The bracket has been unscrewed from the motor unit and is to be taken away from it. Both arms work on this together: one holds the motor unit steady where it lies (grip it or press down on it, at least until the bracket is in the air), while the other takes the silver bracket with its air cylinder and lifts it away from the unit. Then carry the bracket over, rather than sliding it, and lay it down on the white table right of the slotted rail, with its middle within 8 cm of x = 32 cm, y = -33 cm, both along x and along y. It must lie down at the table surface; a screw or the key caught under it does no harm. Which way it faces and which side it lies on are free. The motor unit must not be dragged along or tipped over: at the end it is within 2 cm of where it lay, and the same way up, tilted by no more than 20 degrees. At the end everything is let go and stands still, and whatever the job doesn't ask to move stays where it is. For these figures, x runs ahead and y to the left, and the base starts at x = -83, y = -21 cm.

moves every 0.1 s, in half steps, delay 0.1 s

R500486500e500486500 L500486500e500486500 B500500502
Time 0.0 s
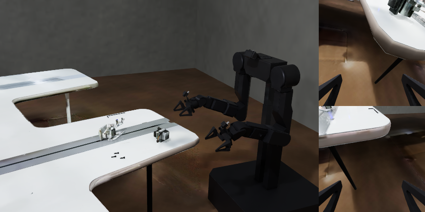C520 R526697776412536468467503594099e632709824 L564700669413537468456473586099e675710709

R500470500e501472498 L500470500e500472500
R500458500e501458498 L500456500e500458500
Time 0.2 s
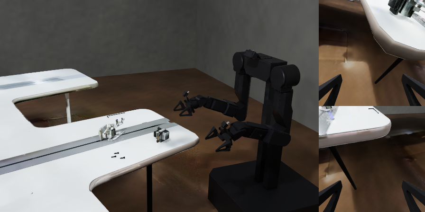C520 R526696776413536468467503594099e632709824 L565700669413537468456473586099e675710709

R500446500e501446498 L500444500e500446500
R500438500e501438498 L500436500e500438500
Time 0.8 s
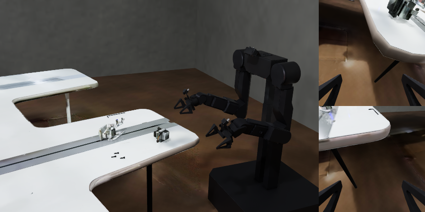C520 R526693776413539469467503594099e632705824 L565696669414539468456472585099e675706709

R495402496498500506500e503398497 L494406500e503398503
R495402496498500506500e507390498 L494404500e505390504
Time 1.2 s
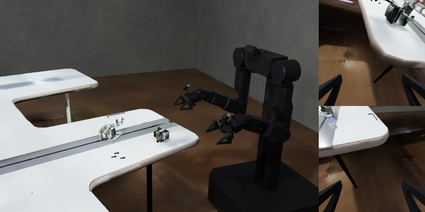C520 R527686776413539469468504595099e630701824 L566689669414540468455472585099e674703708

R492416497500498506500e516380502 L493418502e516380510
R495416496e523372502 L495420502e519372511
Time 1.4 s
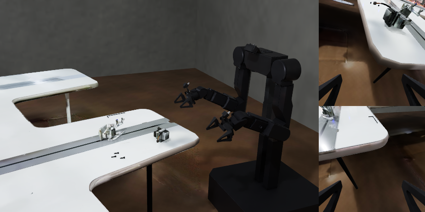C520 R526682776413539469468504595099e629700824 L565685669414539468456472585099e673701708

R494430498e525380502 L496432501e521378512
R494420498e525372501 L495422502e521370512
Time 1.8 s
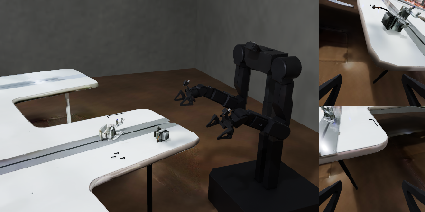C520 R526679776413539469467504594099e629697824 L566682669414540468456472585099e673698708

R494428498e527376501 L495430502e523374513
R494434498e527382501 L493436502e523380513
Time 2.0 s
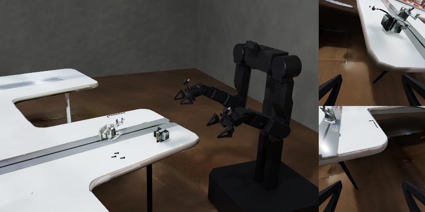C520 R526677776413539469467503594099e629695824 L565680669414540468455472585099e673697708

R494426498e527374501 L495432502e525372513
R496436499e527380501 L497440503e525378513
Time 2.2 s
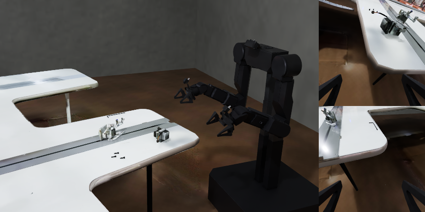C520 R526675776413538469467503594099e629694824 L565678669414538467456472585099e673695708

R496426499e527372501 L497432503e525370513
R496432499e527378501 L497438503e525376513
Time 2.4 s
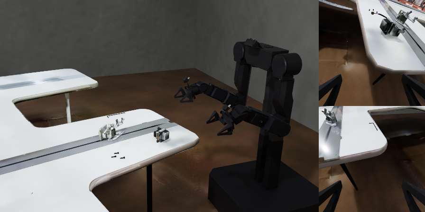C520 R526674776413538469467503594099e629692824 L565677669414539468456472585099e673694708

R494422498e527370501 L495428502e525368513
R494430498e527376501 L495434502e525374513
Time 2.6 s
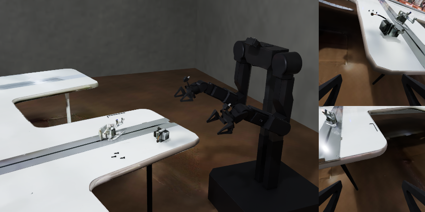C520 R526672776413539469467503594099e629691824 L565675669414539468456472585099e673692708

R494434498e527382501 L495438502e525380513
R496428499e527374501 L495432502e525372513
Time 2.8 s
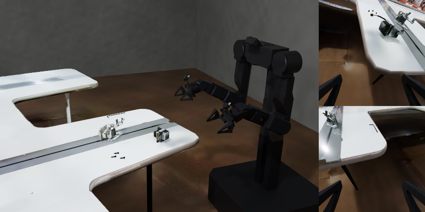C520 R526671776413538469467503594099e629689824 L565674669414539468456472585099e673691708

R496438499e527380501 L497440503e525378513
R496428499e527372501 L497432503e525370513
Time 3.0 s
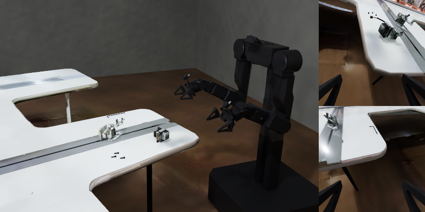C520 R526669776413538469467503594099e629688824 L565672669414539468456472585099e673689708

R496436499e527378501 L497438503e525376513
R496426499e527370501 L495428502e525368513
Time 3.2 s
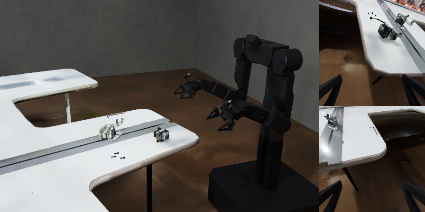C520 R526667776413538469467503594099e629686824 L565671669414539468456472585099e673688708

R496432499e527376501 L497434503e525374513
R497436497e527382501 L495438502e525380513
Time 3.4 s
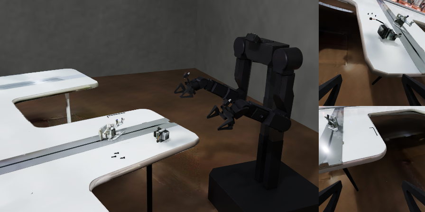C520 R526666776413538469467503594099e629685824 L565669669414539468456472585099e673686708

R497434497e527378501 L495436502e525376513
R497442497e527384501 L497444503e525382513
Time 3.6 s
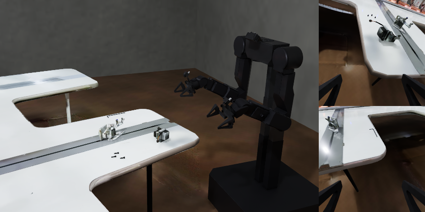C520 R526664776413538469467503594099e629683824 L565667669414538467456472585099e673685708

R497448497e527390501 L497450503e525388513
R499454497e527396501 L497456503e525394513
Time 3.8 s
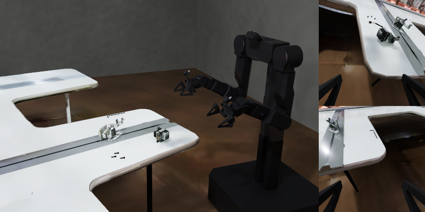C520 R526662776413537468467503594099e629682824 L565665669413538467456472585099e673683708

R499458497e527402501 L499462504e524400511
R501466498e525408501 L499468502e522406510
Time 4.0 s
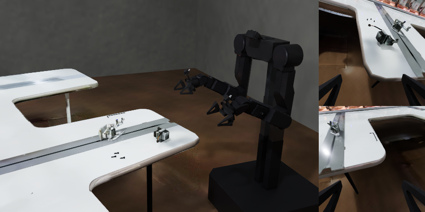C520 R526660776412535468467503594099e629680824 L565664669413536467456472585099e673682708

R502474501e525414501 L501472504e522412510
R504476499e525420501 L502476505e521418512
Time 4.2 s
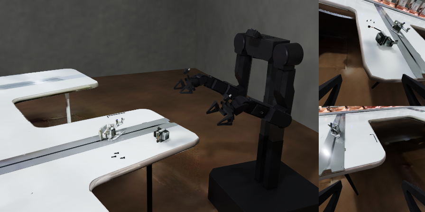C520 R525659776412534468467503594099e629679824 L564663669413535467456473586099e673680708

R502476501e522426499 L503478503e520424509
R502474501e517430500 L503476503e516430508
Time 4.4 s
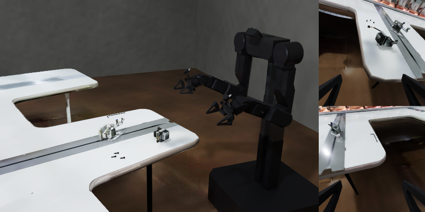C520 R525660776412535468467503594099e630677824 L564663669413535467456473586099e673679708

R501474503e515436499 L503476503e514436507
R503476503e515442501 L505476504e512442507
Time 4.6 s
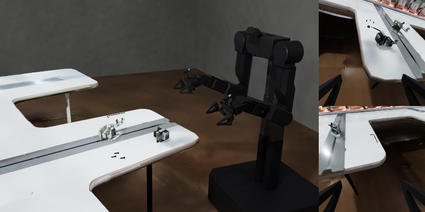C520 R525659776412534468466503594099e630676824 L564663669413535467457473586099e674677708

R504476501e511448498 L506476502e511448504
R504476501e509454499 L506476502e509454503
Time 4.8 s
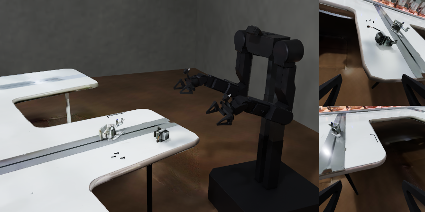C520 R525659776412535467466503594099e631674825 L564663669413536467457473586099e674676708

R504476501e507460498 L504476501e506460502
R504480501e507466498 L504480499e506466502
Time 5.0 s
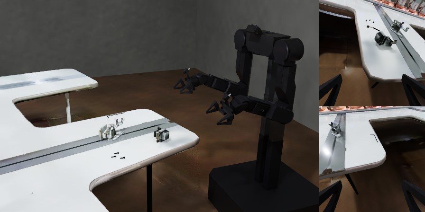C520 R525659776412535467466503594099e631673825 L564662669413536467457473586099e675674708

R504486501e508472496 L504486501e506472502
R504492501e507478498 L506492500e506478502
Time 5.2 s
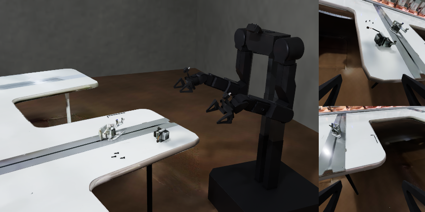C520 R525657776412535467466503594099e631671825 L564660669413536467457473586099e675673708

R504498501 L506498500
L504502501
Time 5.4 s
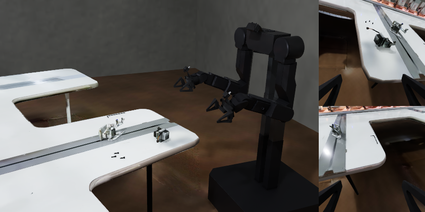C520 R525656776412535467466502594099e631670825 L564659669413536467457473586099e675672708

L504502499
L504504499
L504502499
L504502499
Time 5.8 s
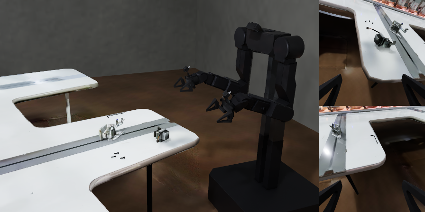C520 R526656776412535467466502594099e631670825 L564659669413536468457473586099e675671708

L504502499
L504504499
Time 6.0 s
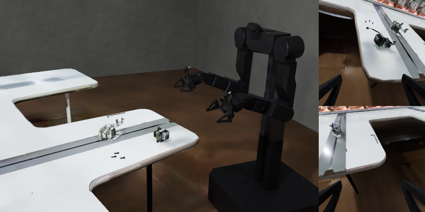C520 R526656775412536467466503594099e631670825 L564659669413537468457473586099e675671708

L504502499
L504502499
L504502499 B505499503
L504504499 B510498506
L504502499 B515498508
R497496501 B519497509
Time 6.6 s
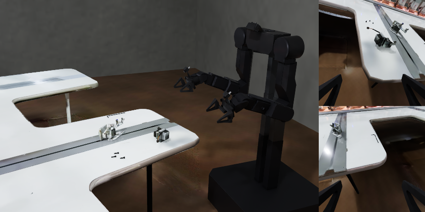C520 R525657774413536467466503594099e630670824 L564660669413537467456473586099e674671708

R497496501 B520496510
R497496501 B520496510
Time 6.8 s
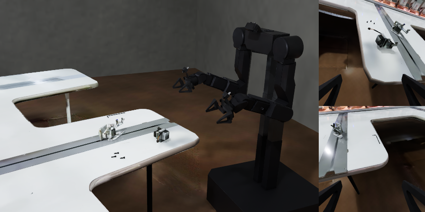C520 R523657772413536466465503594099e628670823 L563660667413537466455473585099e673671708

R497496501 B520496510
R497496501 B520496510
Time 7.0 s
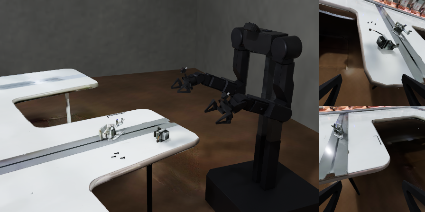C520 R521657770414536465464503593099e625670822 L561660665414537466455473585099e671671707

R497496501 B520496509
R497496501 B520496509
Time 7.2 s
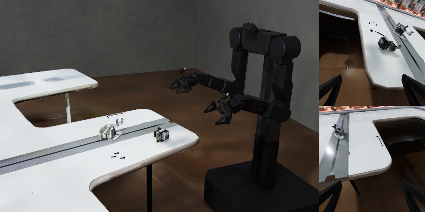C520 R518657768414536464463503593099e622670821 L560660663414537465454473584099e669671707

R498496499 B520496510
R498496499 B520495510
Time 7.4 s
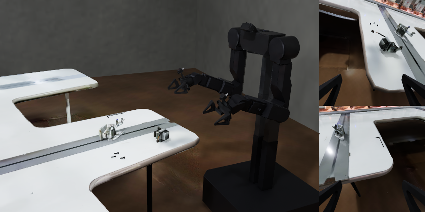C520 R516657766414536464462503592099e619670820 L559660662414537464453473584099e668671706

R498496499 B520495510
R498496499 B520495509
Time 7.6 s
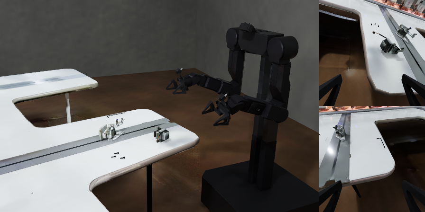C520 R513657764415536463461503592099e616670819 L558660660415537463452473583099e666671706

R498496499 B520496509
R498496499 B520496509
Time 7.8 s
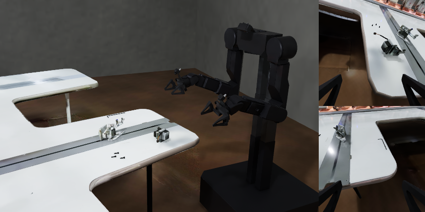C520 R511657762415536462460503592099e613670818 L556660659415537462451473583099e664671705

R500496500 B520496510
B520496510
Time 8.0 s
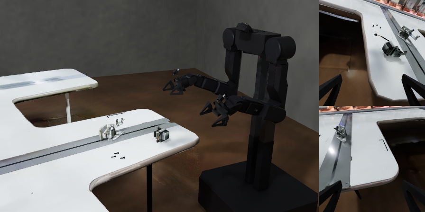C520 R509657760415536461459503591099e610670817 L555660657416537461450473582099e662671705

R500496500 B520496510
R500496500 B520496510
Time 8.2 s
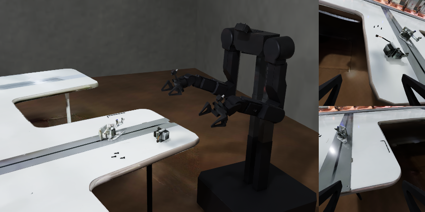C520 R506657758416536460458503591099e607670816 L554660655416537460449473582099e660671704

R500496500 B520496510
R500496500 B520496510
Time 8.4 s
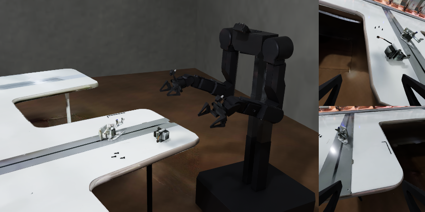C520 R504657756416536459458503590099e604670815 L552660654416537460449473581099e659671703

R500496500 B520496510
R500496500 B520495509
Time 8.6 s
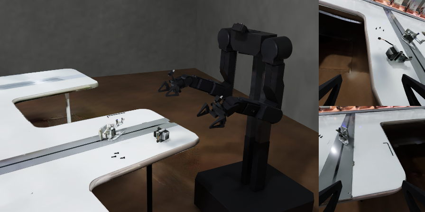C520 R502657754417536459457503590099e601670813 L551660652417537459448473581099e657671703

B520495509
R500496500 B520495509
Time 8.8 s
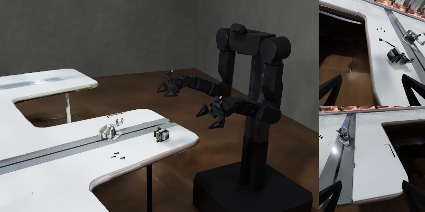C520 R499657751417536458456503590099e599670812 L550660650417537458447473580099e655671702

B520496510
R500496500 B520496510
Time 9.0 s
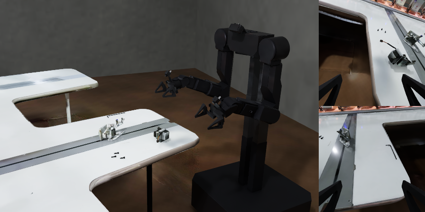C520 R497657749417536457455503589099e596670811 L548660649418537457446473580099e653671701

B520496510
B520496510
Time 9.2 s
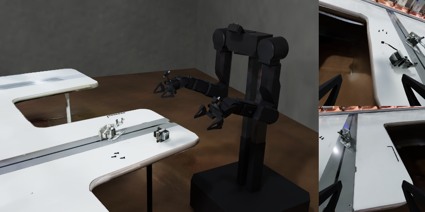C520 R495657747418536456454503589099e593670810 L547660647418537456445473579099e652671701

B520496510
B520496510
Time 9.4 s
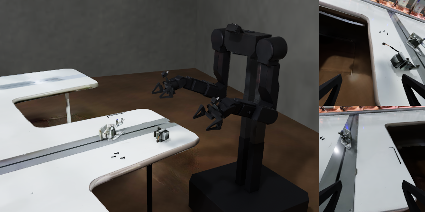C520 R493657745418536455453503588099e590670808 L546660645419537455445473579099e650671700

B520495509
B520495509
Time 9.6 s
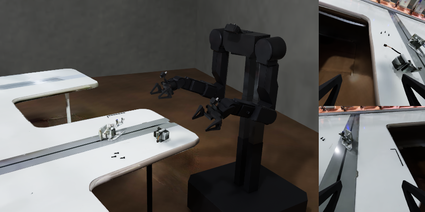C520 R490657742419536454452503588099e587670807 L545660643419537455444473578099e648671699

B520495509
B520496510
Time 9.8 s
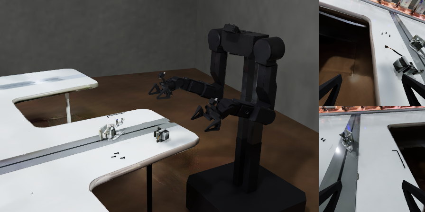C520 R488657740419536454451503587099e584670806 L544660642419537454443473578099e646671698

B520496510
B520496510
